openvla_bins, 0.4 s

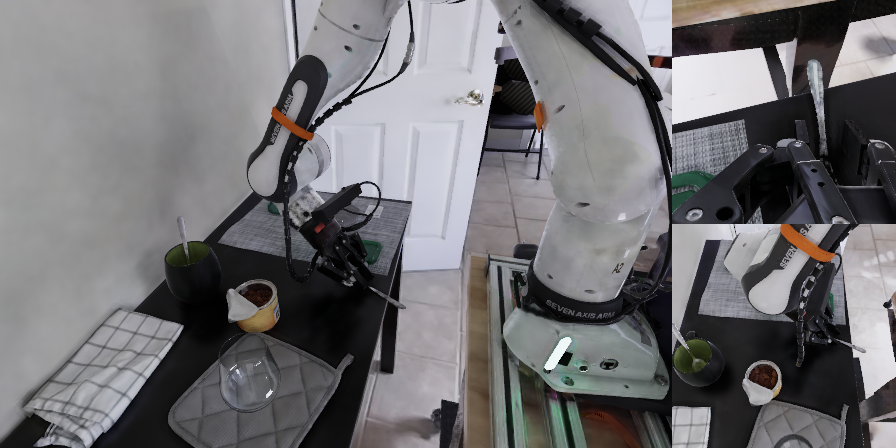R 58 119 802, 65 76 0, -55 47 -70, 28. Camera 559, -4 -84 -54

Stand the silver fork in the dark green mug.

130 130 128 128 128 128 84
